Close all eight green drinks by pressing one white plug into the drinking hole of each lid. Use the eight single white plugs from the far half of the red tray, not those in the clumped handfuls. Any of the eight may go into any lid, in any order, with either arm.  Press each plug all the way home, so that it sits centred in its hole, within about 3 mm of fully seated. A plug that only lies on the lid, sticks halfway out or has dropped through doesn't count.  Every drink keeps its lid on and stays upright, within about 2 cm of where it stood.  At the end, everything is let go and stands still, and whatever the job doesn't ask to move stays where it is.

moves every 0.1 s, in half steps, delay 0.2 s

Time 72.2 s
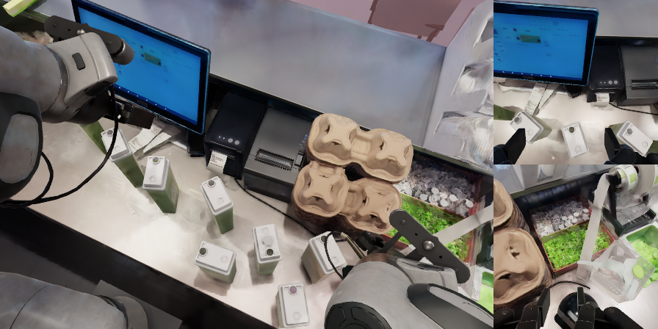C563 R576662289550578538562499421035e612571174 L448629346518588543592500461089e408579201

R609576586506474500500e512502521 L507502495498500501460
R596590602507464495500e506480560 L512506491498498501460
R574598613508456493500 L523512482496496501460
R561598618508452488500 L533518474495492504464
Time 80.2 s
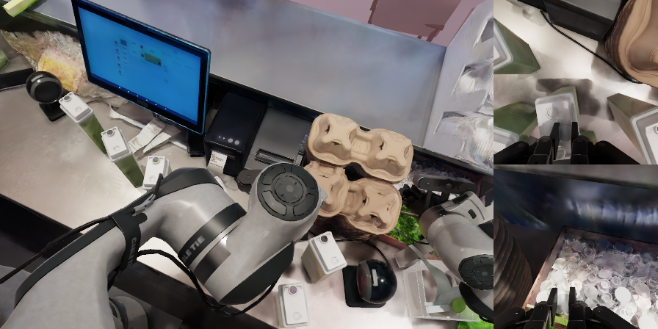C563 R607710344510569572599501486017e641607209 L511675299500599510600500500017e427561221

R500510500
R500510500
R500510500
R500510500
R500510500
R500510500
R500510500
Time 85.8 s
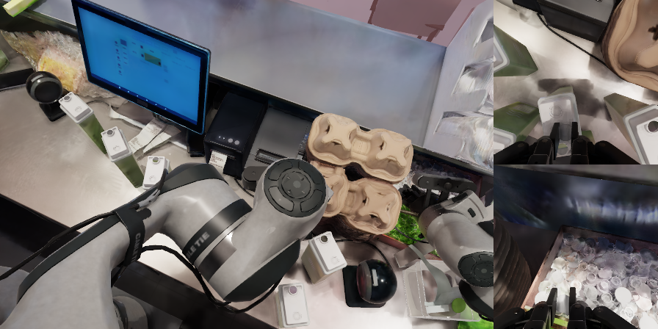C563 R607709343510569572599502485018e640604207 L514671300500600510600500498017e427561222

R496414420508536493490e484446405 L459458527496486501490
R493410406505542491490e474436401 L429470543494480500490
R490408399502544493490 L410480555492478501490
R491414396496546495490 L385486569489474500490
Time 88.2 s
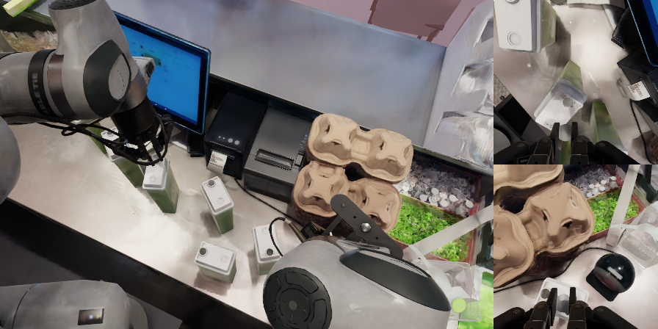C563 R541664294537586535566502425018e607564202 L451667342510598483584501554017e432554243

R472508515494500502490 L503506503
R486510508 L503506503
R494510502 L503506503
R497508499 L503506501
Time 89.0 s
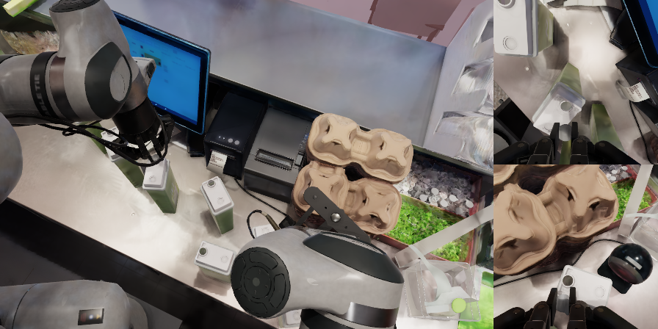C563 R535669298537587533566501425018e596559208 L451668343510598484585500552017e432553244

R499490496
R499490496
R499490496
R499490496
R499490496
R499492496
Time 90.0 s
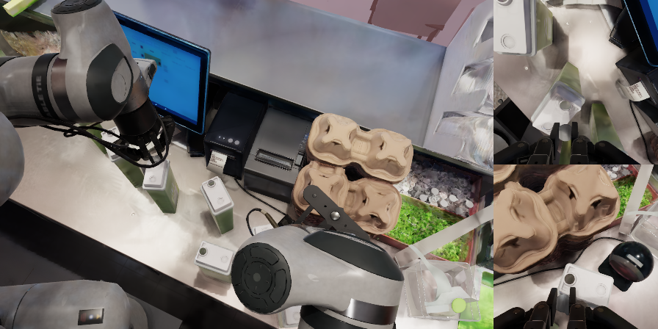C563 R534669298535588533566501425018e596559208 L451668342510598484585500553017e432553244

R507498495
R505500496
hold
hold
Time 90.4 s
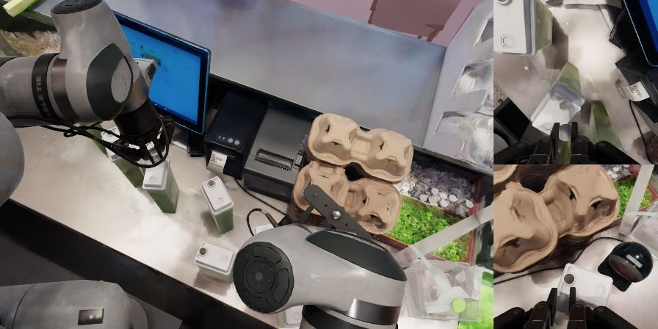C563 R535668297536588532567500425018e597559208 L451668342510598484585500553017e432553244

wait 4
R514506509 L495504509
R527508519 L488506518
R537510528 L484510524
R544512536 L481514529
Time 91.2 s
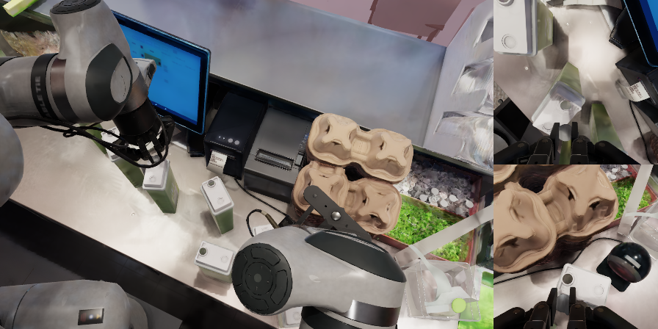C563 R535668297536588532567500425018e597559208 L451668343510598484585500553017e432553244

R537510535 L485514527
R523506532 L490512523
R510504526 L495508519
R503502525503496503490 L496504517
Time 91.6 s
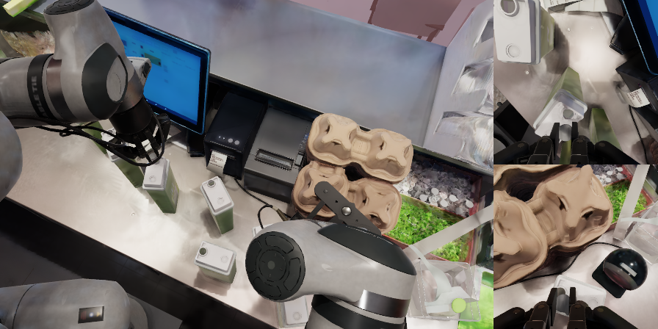C563 R541670299538588530565498424018e598560208 L449669344511598485584499554017e433553245

R501502525503496503490 L496502517
R501502523505496502490 L495502515
R501502523505496502490 L495504510
R502502521 L496502506
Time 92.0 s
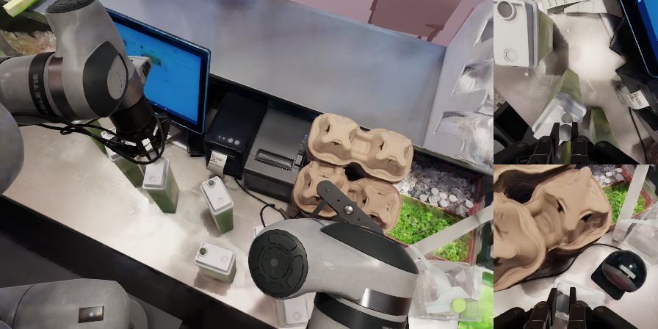C563 R541670300538587531566498425018e598560207 L449670346510598484585499553017e432553248

R501502514
R502502510
R500500506 L500498496
L502498495
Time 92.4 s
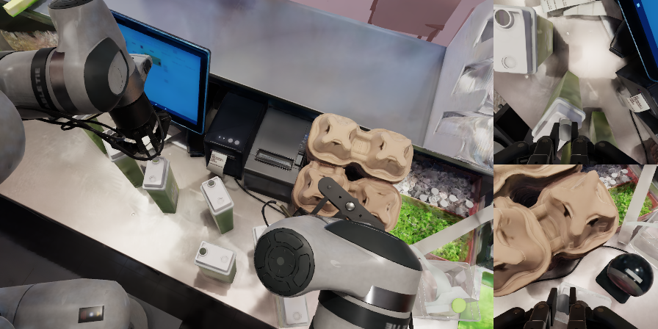C563 R541670302536588532567500425018e598560208 L448670347510598484585500553017e432552250

L502498495
L502498495
L502498495
L502498495
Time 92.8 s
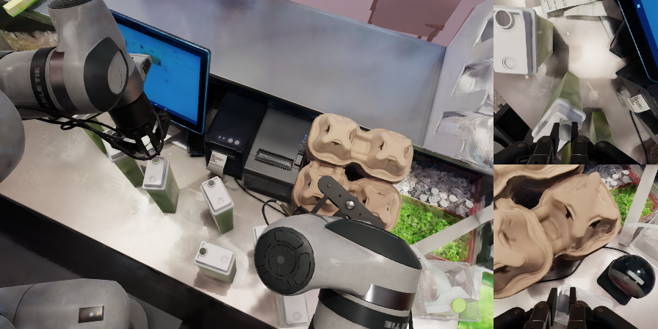C563 R541670302537587533567500425018e598559208 L448670347510598484585500553017e432552250

L502498495
L502498495
L500498496
L500498496
L500500494
L498502494
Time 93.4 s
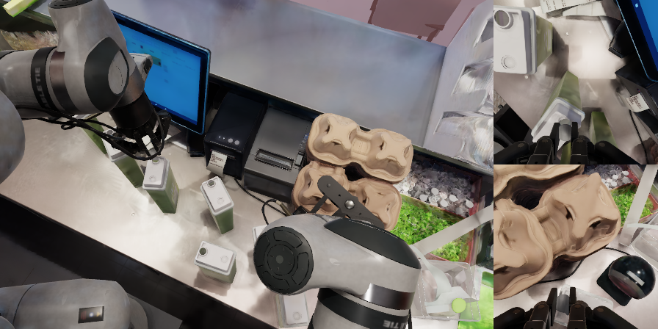C563 R541670302537587533567500425018e597559208 L448670347510598484585500552017e432553249

L499502496
hold
hold
hold
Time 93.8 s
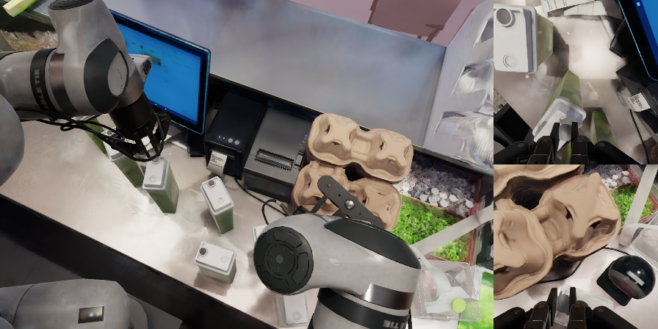C563 R541670302537587533567500425018e597559208 L448670347510598484585500552017e432553249

hold
R499504496 L502502499
R500510496 L502506499
R500514496 L502512499
R500520496 L503516501
R500522496 L501516504
R503526497 L503518507
R506526498 L503518512
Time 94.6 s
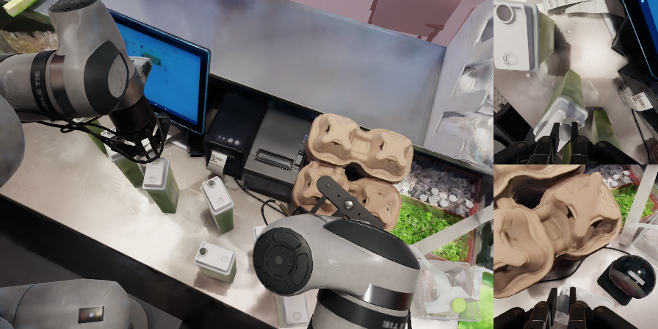C563 R541670302536587533567500426018e597559208 L448671345510598483585500552017e432553249

R509524501 L501518514
R507520502 L500516517
R507518502 L500516517
R504514500 L501514514
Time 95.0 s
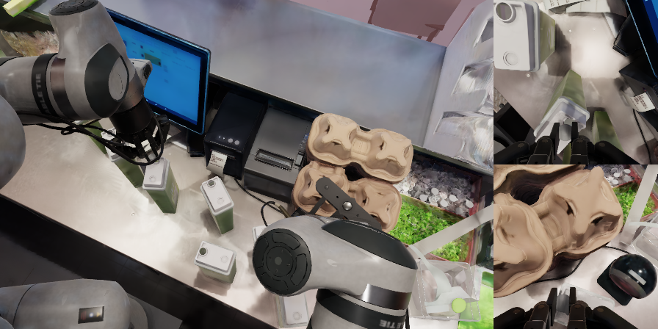C563 R541672302537587532567499426018e596559208 L448672345510598483585500553017e432553249

R504514500 L501512514
R504512500501502502517 L501512513500500500517
R504512500501502502517 L501510513500500500517
R504512499501502502517 L503510512500500500517
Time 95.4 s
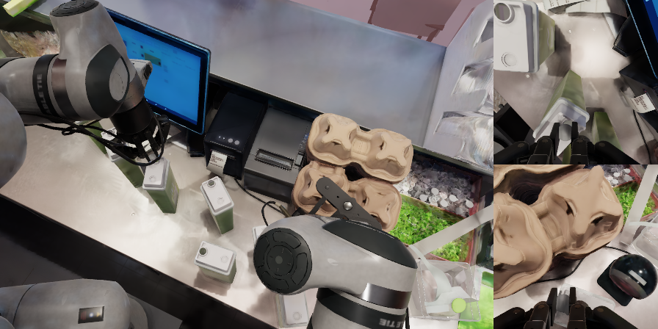C563 R541672302537587532567499426018e596559208 L448673346510598483585500553017e432552250

R501508497500502500509 L502506510500500500508
R499506496 L501502508
R497502499 L502498506
L501496504
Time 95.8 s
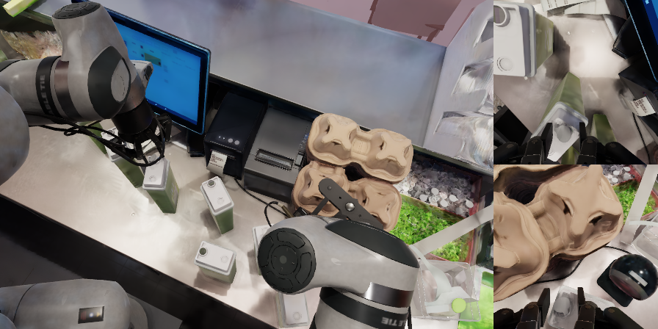C563 R542674302536587532566500425035e596559208 L448674347510598483585500553034e432552252

hold
hold
hold
hold
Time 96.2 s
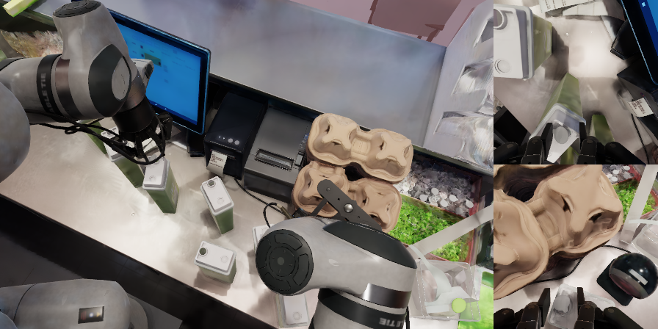C563 R542674302536587532566500425034e595559209 L448674348510598484585500553034e432552252

hold
R499492503 L499494496
R499488503 L499488496
R498480501497500503500 L498480494
R497474497494500507500 L499474492
R495470493491500510500 L499470487
R492468486487498511500 L500466485
R495470483485498512500 L500468483
R502474482485498510500 L500472483
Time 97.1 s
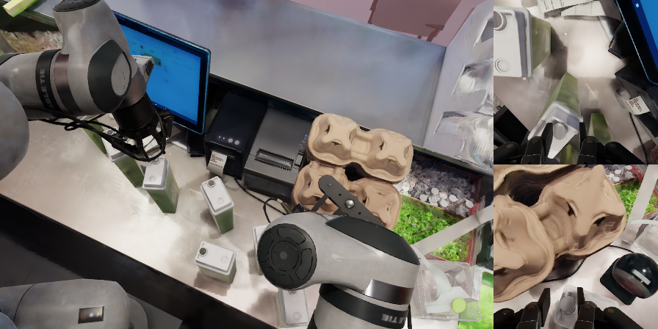C563 R540672304534589532566502425034e597559208 L449671348510598483585500552034e432552251

R503480481488498507466 L499480486500498500466
R508486482489498504466 L499488486500498500466
R509496484490498502469 L499496487500498500470
R511502483489498500478 L499502487498498501480
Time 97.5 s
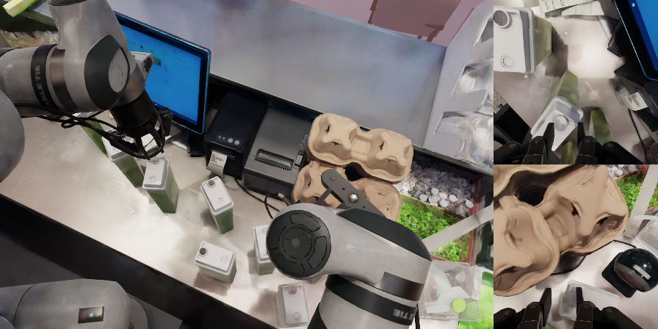C563 R539669303530591530566503425022e600561208 L449669347510598484585500552020e432553249

R509510484491498499487 L499510487498498501490
R507516484491498499500 L499516487
R504520483491498499500 L499524487
R503524486494498500500 L498528490
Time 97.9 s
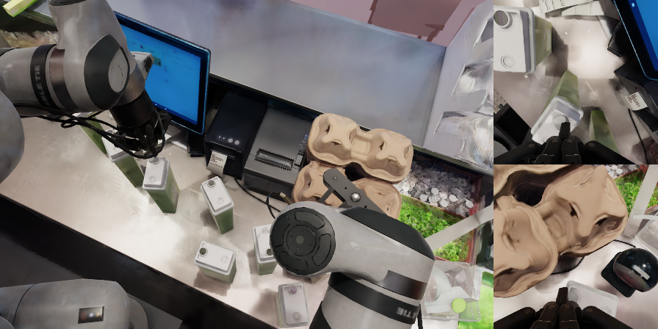C563 R540670303530591529566502425000e600561208 L449669347510598483586500552000e432552250

R500526485494498500500 L499530492
R500528483 L497530493
R499524481 L497526493
R500518483 L499522492
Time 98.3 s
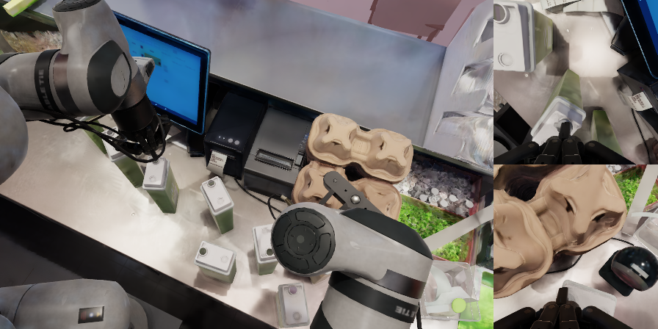C563 R540673302530592527566501425000e600561209 L449673346510598482585501552000e432552251

R500518483 L499516492
R500518483 L499516492
R500508489 L500504494
R500496494 L501494497
R500486494496498501534 L501484497502498499534
R500478494496498501534 L501474497502498499534
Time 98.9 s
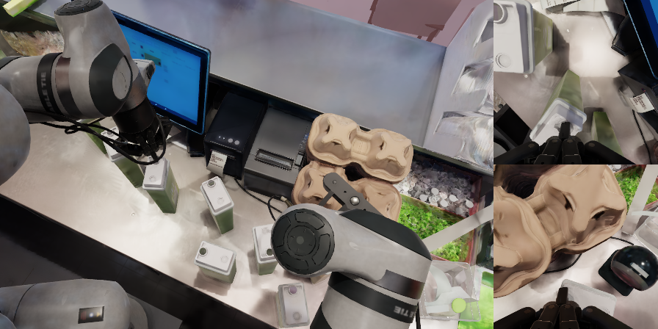C563 R540673302530592527566501425000e600561209 L449673346510598482585501552000e432552251

R499470492496498501532 L500468496502498499531
R500464489496498500523 L499464492500498500521
R501468487496498500514 L498470490500498500512
R505474485493498498505 L497478488
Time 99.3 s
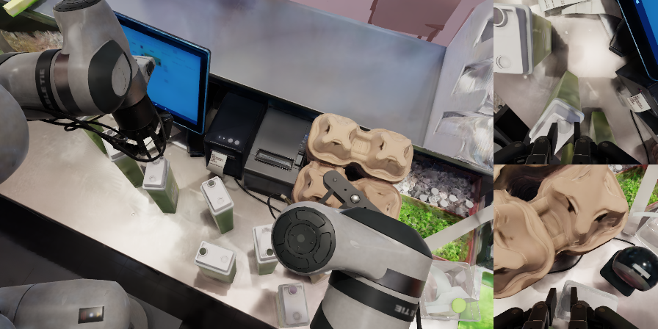C563 R540671303529591528566502425029e600561209 L449671347510598483586500552032e432552250

R507482484493498498500 L496484489
R509484484493498498500 L496488489
R509486484493498498500 L496490489
R509486484493498498500 L496490489
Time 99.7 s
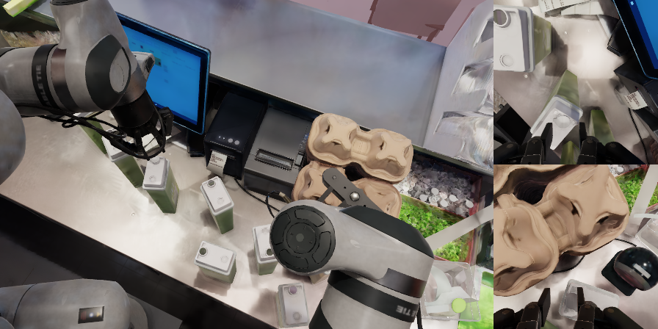C563 R539670303529591529566502425034e601561208 L449669347510598484586500551034e432553249

R508486486 L496492491
R507490491 L495494493
R505494496 L496496495
L497500497
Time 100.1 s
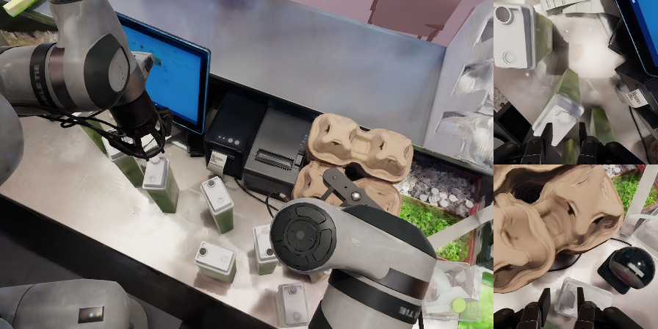C563 R540668301529592526567500426034e602562208 L449668346510598483585500552034e432553248

L499504498
L499506498
R500504500 L501506497
R500504500 L500504500
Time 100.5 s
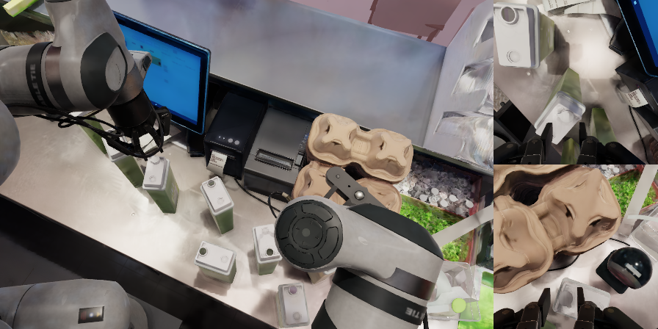C563 R540668301529592526567500426034e603562207 L448667346510598483585500552034e432553247

R500504500
R500504500
R500504500 L501500504
R500504500 L501500504
L501500504
L501500504
L501500504
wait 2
